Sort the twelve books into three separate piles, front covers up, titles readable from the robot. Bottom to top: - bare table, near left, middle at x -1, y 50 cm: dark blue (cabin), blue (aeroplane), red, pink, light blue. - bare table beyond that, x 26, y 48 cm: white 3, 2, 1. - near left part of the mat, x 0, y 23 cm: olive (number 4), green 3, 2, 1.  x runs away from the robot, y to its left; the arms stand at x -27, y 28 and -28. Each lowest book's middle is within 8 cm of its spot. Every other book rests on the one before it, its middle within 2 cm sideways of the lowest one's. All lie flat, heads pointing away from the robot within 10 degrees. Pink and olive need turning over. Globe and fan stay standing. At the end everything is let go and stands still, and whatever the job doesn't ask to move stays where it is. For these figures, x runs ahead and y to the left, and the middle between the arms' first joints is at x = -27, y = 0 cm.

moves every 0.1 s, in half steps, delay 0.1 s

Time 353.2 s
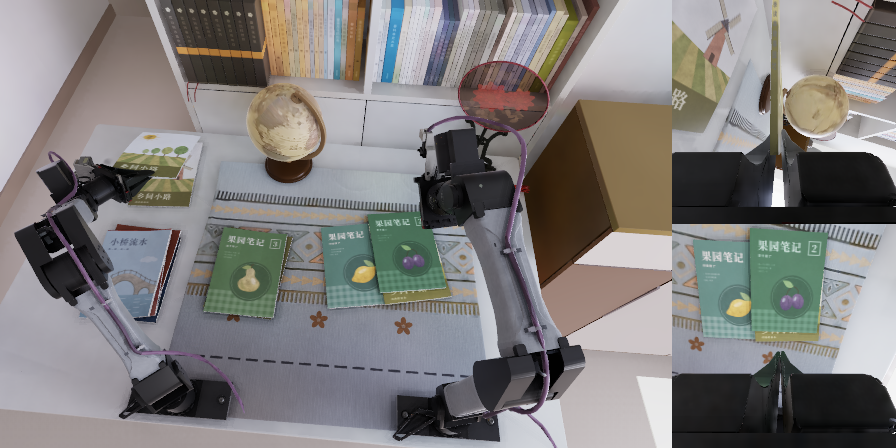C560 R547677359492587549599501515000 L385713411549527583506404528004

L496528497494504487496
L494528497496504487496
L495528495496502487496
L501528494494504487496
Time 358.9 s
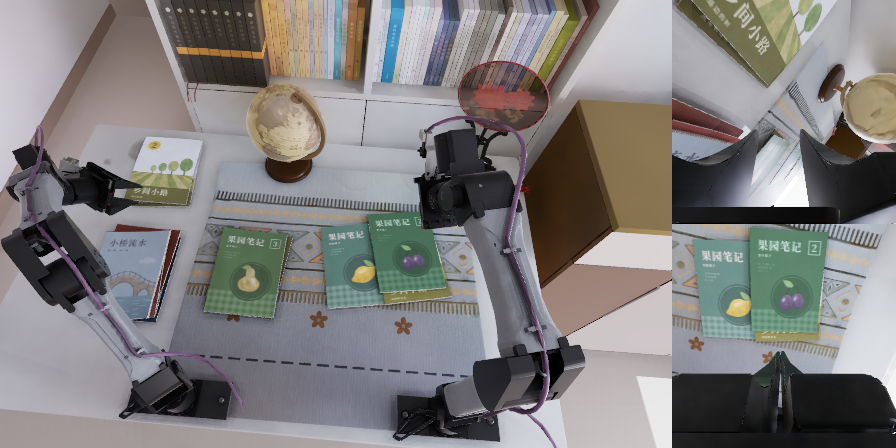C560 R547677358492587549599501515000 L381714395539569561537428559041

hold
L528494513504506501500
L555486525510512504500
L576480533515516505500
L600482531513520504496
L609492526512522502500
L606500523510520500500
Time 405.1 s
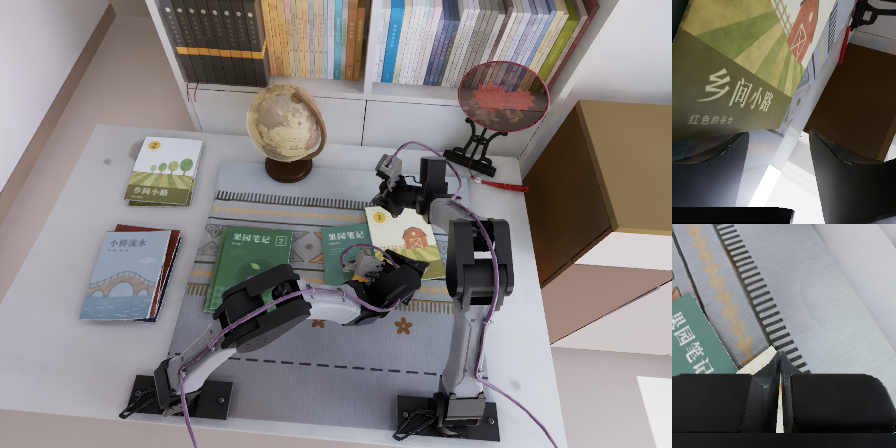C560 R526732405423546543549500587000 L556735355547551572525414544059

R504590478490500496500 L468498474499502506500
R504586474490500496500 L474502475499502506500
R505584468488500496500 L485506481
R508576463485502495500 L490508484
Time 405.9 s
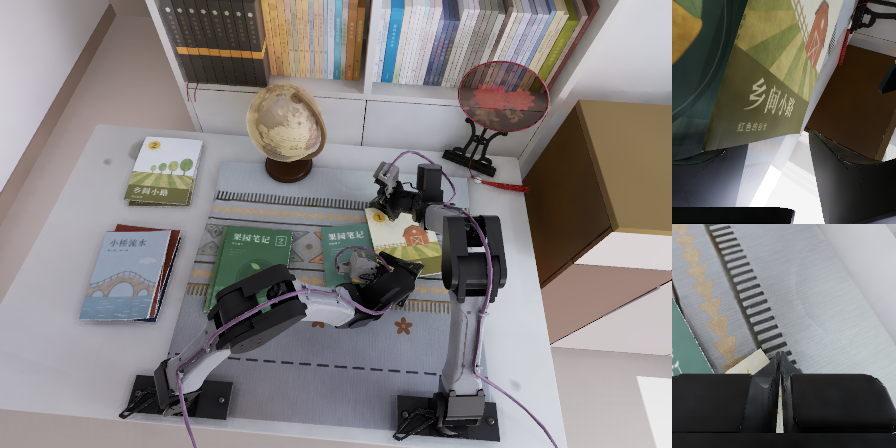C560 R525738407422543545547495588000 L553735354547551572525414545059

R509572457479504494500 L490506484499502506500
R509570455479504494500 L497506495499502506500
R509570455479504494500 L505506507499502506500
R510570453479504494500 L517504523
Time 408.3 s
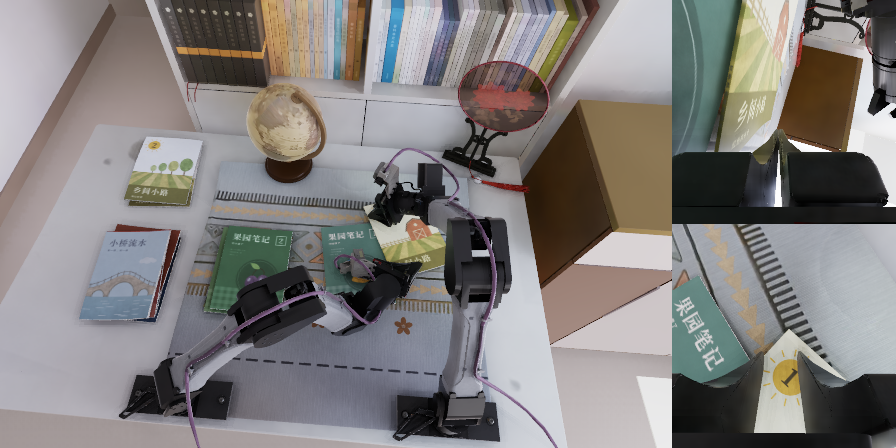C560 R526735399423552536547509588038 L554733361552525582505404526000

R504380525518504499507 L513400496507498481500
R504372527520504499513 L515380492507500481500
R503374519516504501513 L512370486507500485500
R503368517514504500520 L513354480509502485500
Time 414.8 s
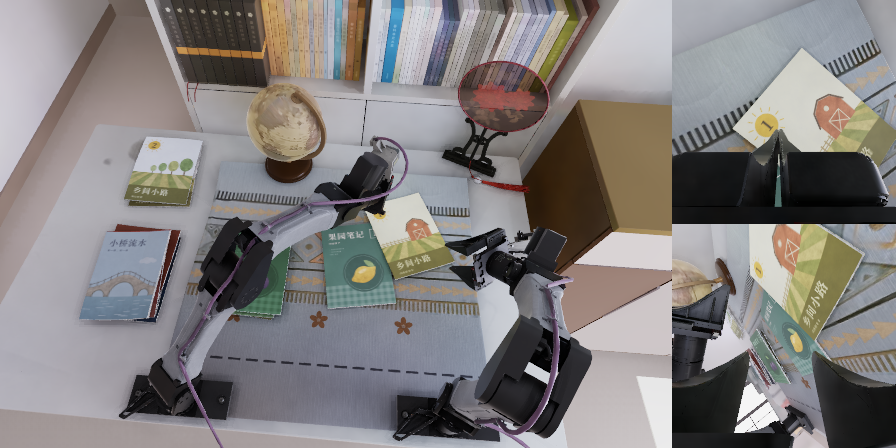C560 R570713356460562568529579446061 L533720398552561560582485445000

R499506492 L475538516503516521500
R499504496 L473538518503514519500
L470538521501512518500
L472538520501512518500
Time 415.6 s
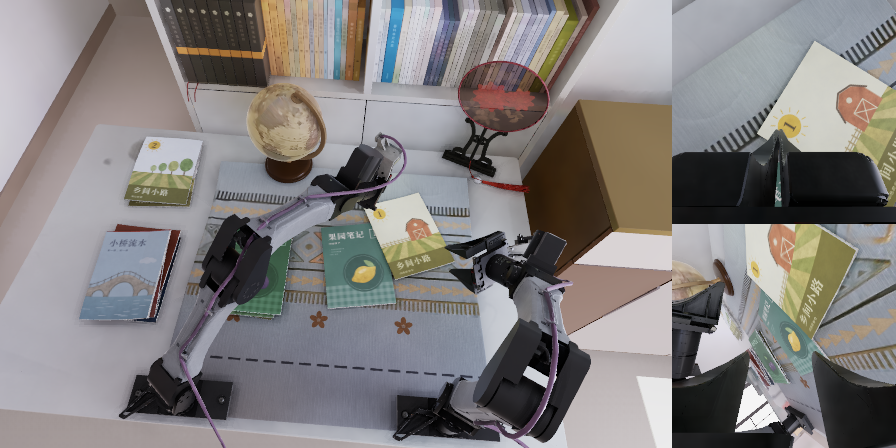C560 R570713355460562568529578445061 L529721402551564557576497435000

L485536506496502510500
L485534506497502508500
L485536506497502508500
L485536504497502508500
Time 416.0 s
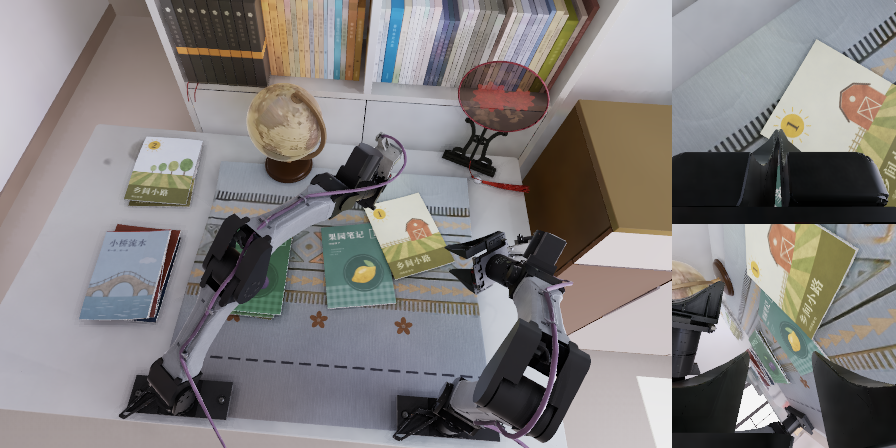C560 R569713355460562568529578445061 L529722402551564557575498434000

L487532504495500505500
L489524502
L494514499
L498504498
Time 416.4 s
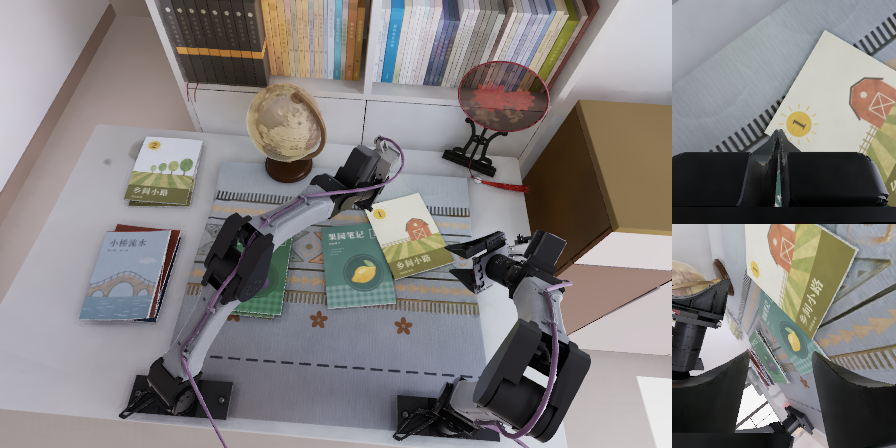C560 R569713355460562568529578445061 L527726403550566556576499434000

hold
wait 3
R500528510511502506500 L498520498
R503556519520502511500 L494542499502500500500
R498566514517502519500 L492554497
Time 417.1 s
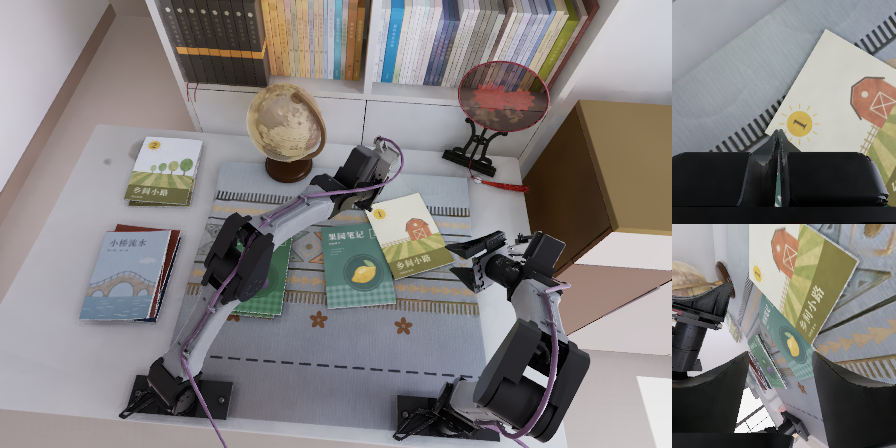C560 R571716358463556574532583454061 L528727403551565557575499434000

R484580510498502522500 L489566492
R478574513493500519500 L492562497
R481560515492500513500 L492556497
R480548511490500511500 L492560497
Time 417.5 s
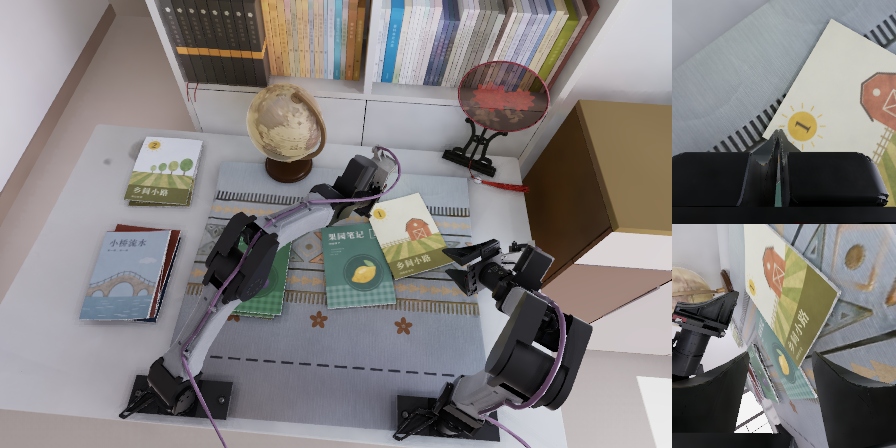C560 R570728360460552575527585455061 L527735403550565557575499434000

R485536508492500509500 L492556497
R489532508495502507500 L492554497
R491530507493502507500 L492550497
R489528502493502507500 L491550494495500505500
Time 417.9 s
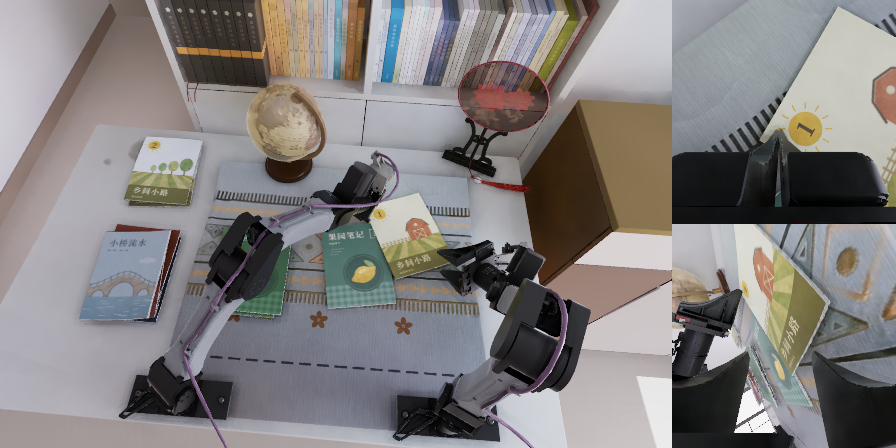C560 R569731361459552575526585455061 L528738403551564558575499434000

R491524505493502505500 L487556490493500505500
R493522505495500505500 L488560488493500507500
R491522505493500505500 L486568486493500507500
R493520505495500505500 L486572486493500507500
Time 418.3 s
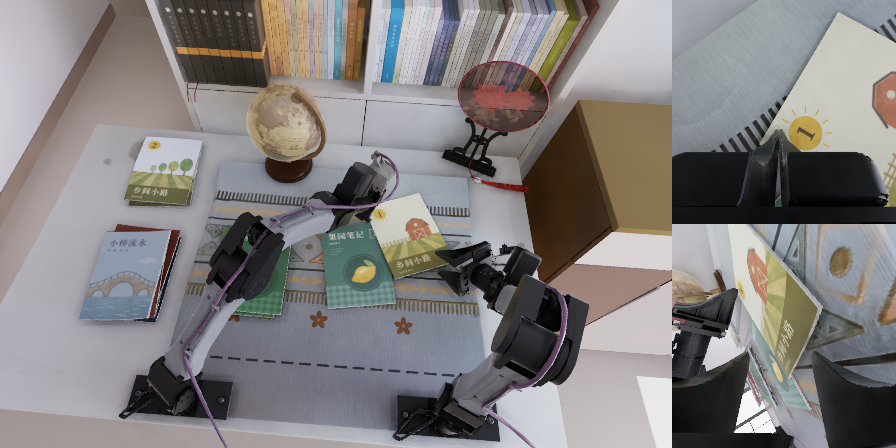C560 R569733361459552575525585454061 L528738404552562558575499434000

R493518507495500505500 L485578483490500509500
R493516507495502505500 L483576481488500510500
R493514505495502505500 L483572481488500510500
R495512505 L483572479488500510500
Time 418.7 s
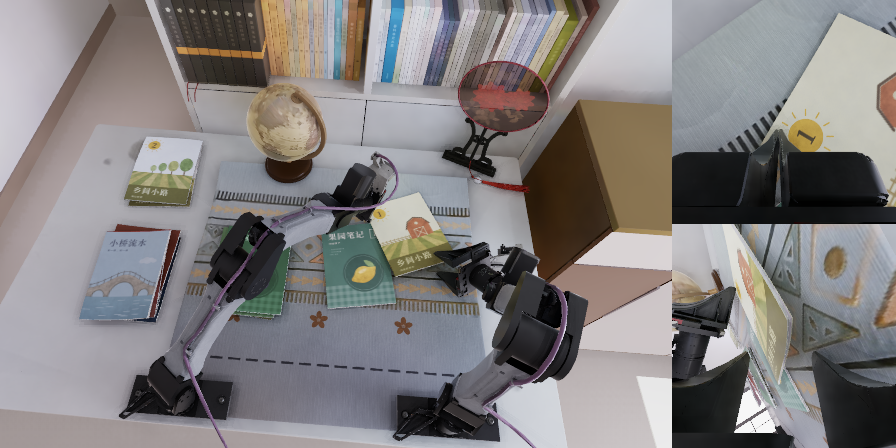C560 R568734362459552575525585454061 L529739404553561559575499434000

R495514503 L483572479488500510500
R495514503 L483572481488500510500
R495514503 L483572479488500510500
R496510501 L483572481488500510500
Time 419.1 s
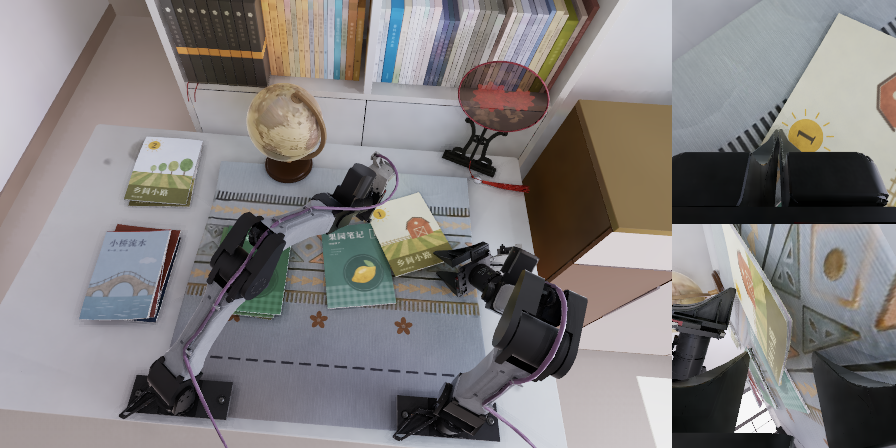C560 R568735362459553574524585453061 L529739404553561559575499434000

R498506502 L483572481488500510500
R498506502 L483572479488500510500
R500506502 L483572479488500510500
R500504502 L483572479488500510500
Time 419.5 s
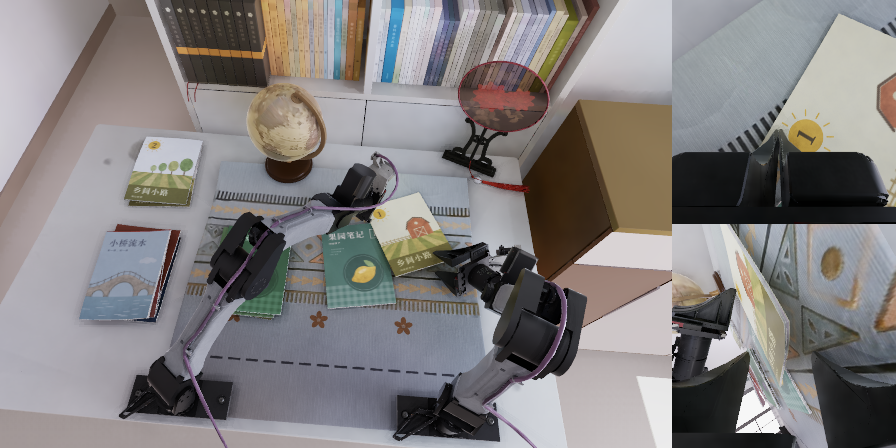C560 R568735362458552574522585453060 L529739405553561559575499434000

R500504500 L483572479488500510500
R500504500 L483572479488500510500
R500506500 L481572479488500510500
R500506500 L481570479488500510500
R496506510 L482572477488500510500
R491504519 L482572475488500512500
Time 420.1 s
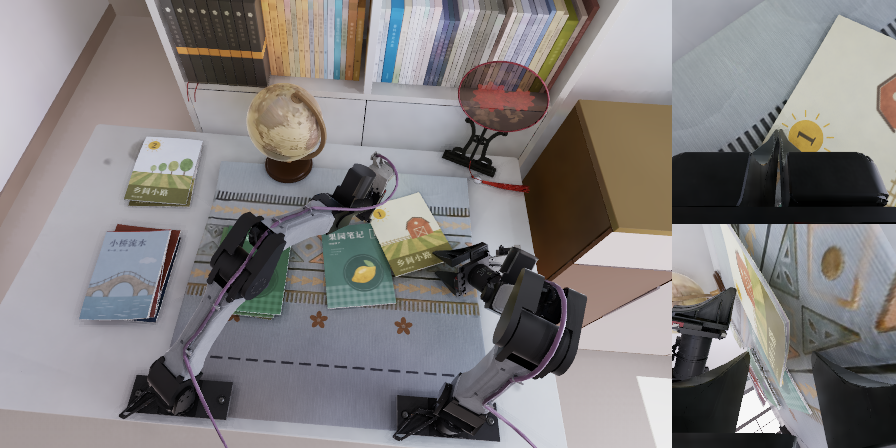C560 R567735363458552574522585453060 L529739405553560560575499434000

R485502530 L482572473488500512500
R486502538 L482570473488500512500
R493492533506504501500 L482572471486500512500
R502482525512506504500 L482572471486500512500
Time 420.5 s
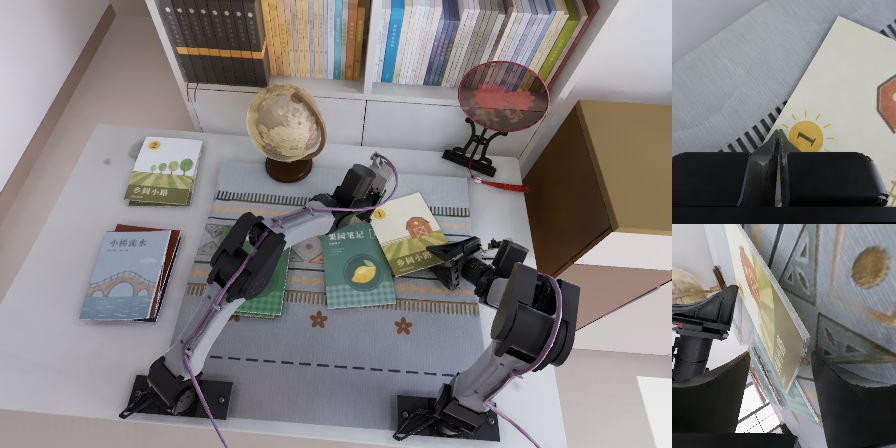C560 R563735367455551574523586455059 L529739405553560560575499434000

R508474513516506511490 L482572471486500512500
R506468503520506515490 L482570471486500512500
R499472494519502521477 L482570471486500512500
R495470493520498526483 L482570471486500512500
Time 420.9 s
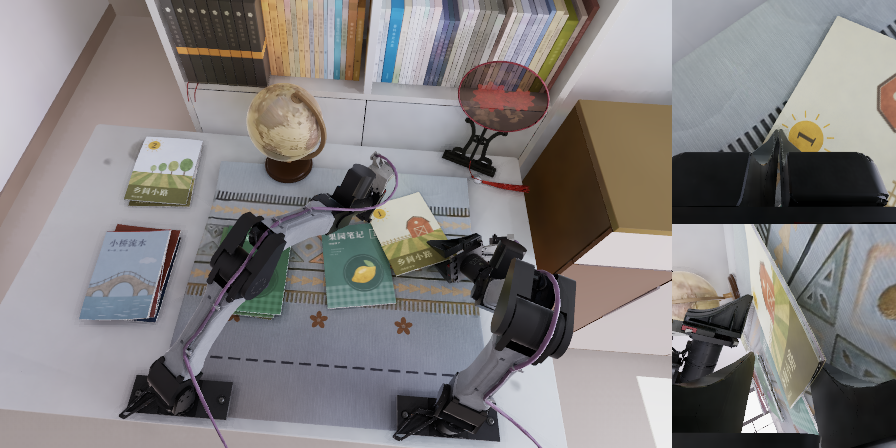C560 R565733370459542581521591464043 L529739405553560560575499434000

R491472492520496528473 L483572469486500512500
R489478492518496527482 L483572469486500512500
R490486488510496524474 L483566469486500512500
R492494489504496523483 L482560471486500512500
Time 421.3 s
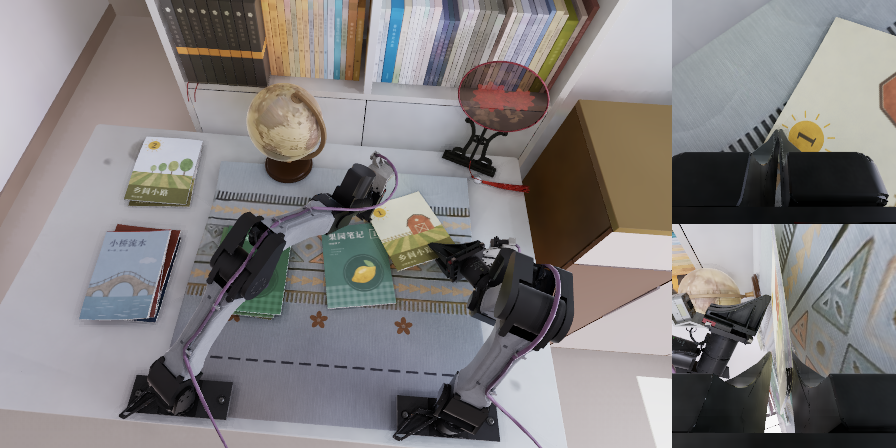C560 R564731371456528585513596475006 L529739405553560560575499434000

R496488489503496517495 L482540473486500514500
R496488487500496512500 L482518477486500512500
R496476489498496512500 L483488479488500510520
R496466489498496510500 L486458484490500509520
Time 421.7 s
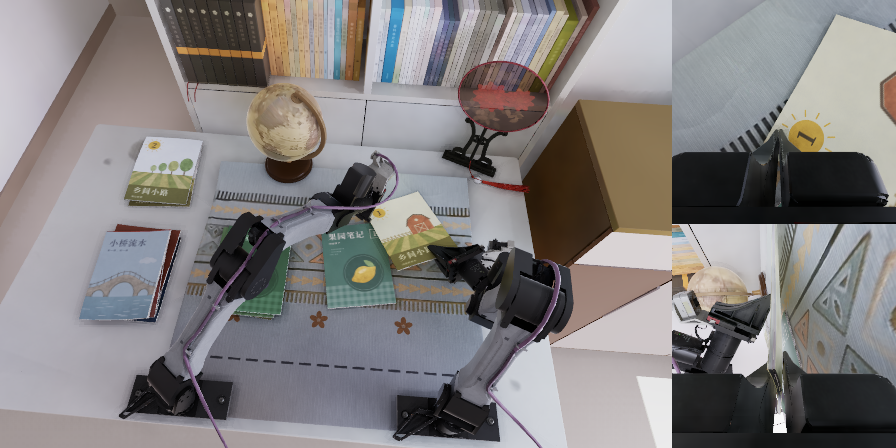C560 R564731371455525586510597477004 L528739404551563559576500435005

R497460491498498510497 L490446486493502505515
R499448492500498510497 L504424488498504500514
R501442492503498509497 L511402492503504496513
R501434492505498507497 L517380495505504493520
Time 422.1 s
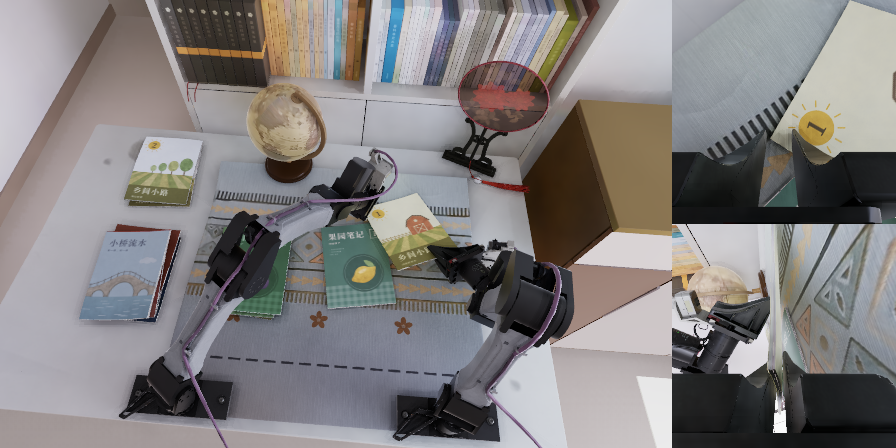C560 R563730370454528584508596473004 L523737403546571554576500435031

R503426494509498506497 L523364498510504489513
R508416489513498504497 L526344504512504488520
R508426491514498502497 L525354506515504484513
R510420486516496503497 L529344511519502483507
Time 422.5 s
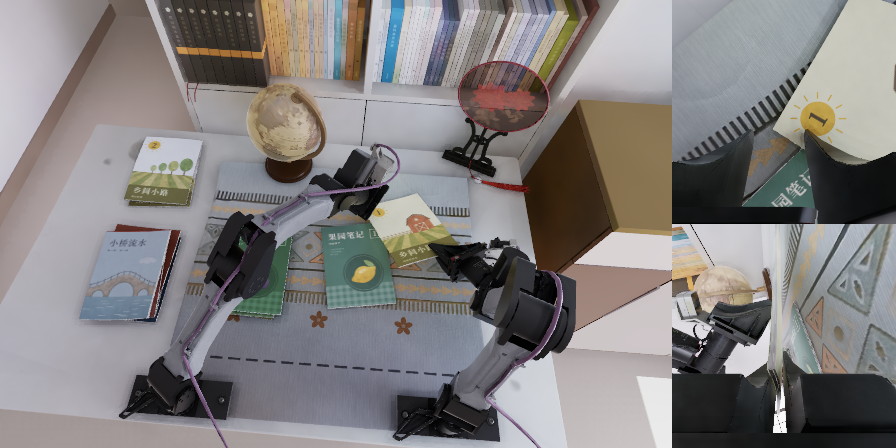C560 R564724370454527585506596472004 L523730402544574551576499435056

R509420479514496502497 L523344506517502485513
R509430481514496502497 L525354508519502485513
R507424481516496501497 L523352510519502485508
R505442483512494500497 L518378503514502486500
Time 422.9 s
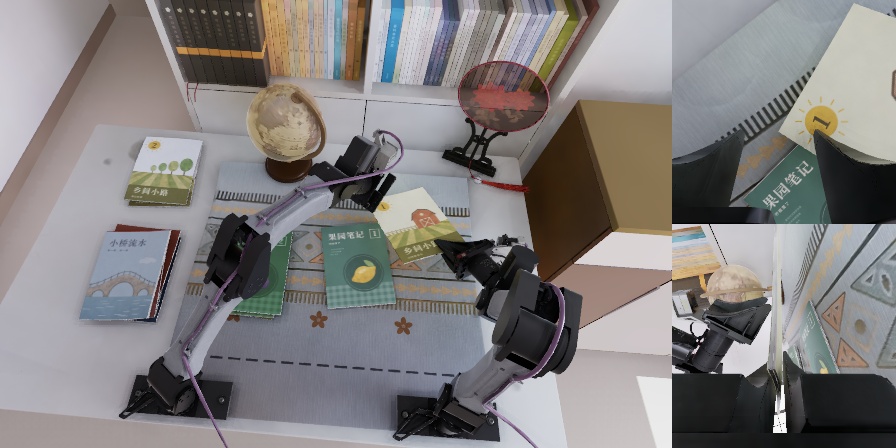C560 R565718368454526585505596474004 L523721402545574551576499435069

R503450484512496500497 L521390506517502485500
R502458488512496500497 L518416501514502488500
R502462490512496500497 L516422499512502490500
R502462490512496500497 L516422499512502490500
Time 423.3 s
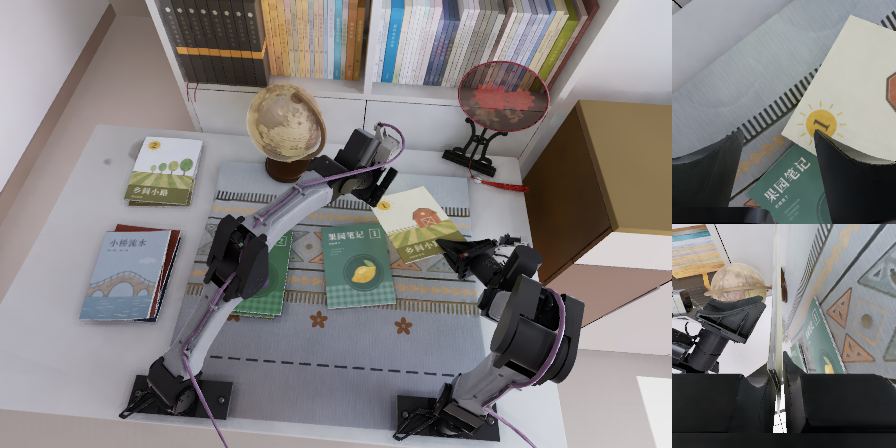C560 R565716368454525585505596474004 L524717402546572552576499435069

R502462490512496500497 L516424501514502488500
R501468492510496500497 L512434500512500490500
R499480496506496501497 L509444497509500493500
R498492498 L507460495507500495500
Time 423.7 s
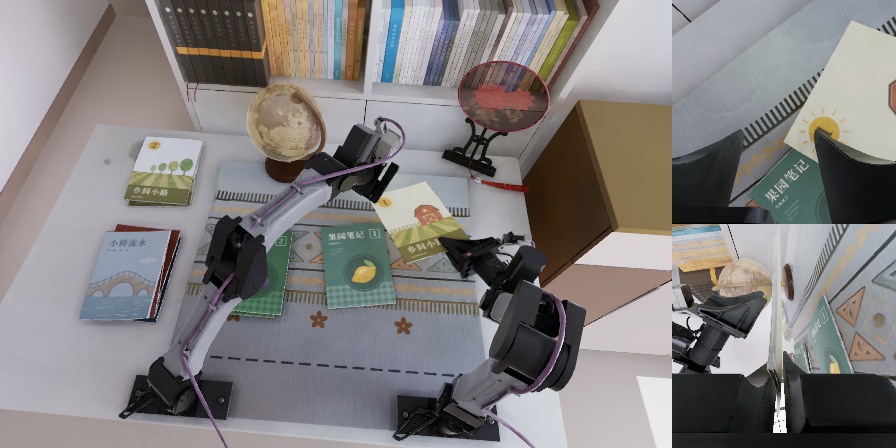C560 R565712367453521585505598479004 L525711403548568555576499435069

L505476497
L500492498
L498504502
L498510502
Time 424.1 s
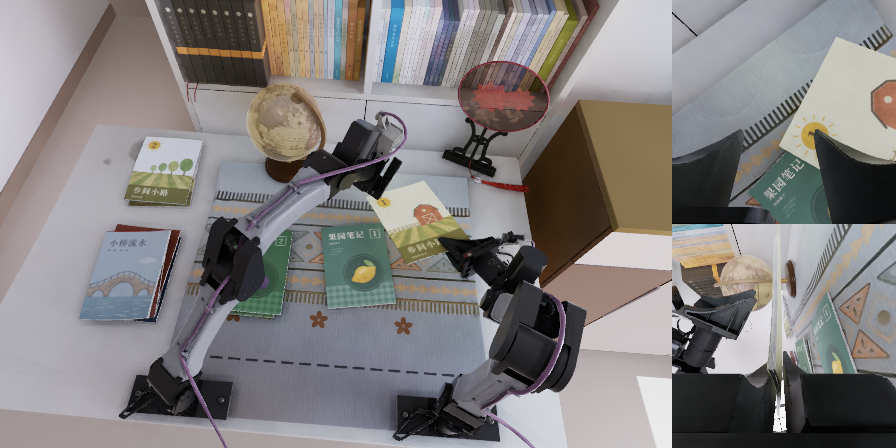C560 R565712366452521585505598479004 L526706403550566556575499434069

L498512500
L498512500
L498512500
L496512499
L498510500
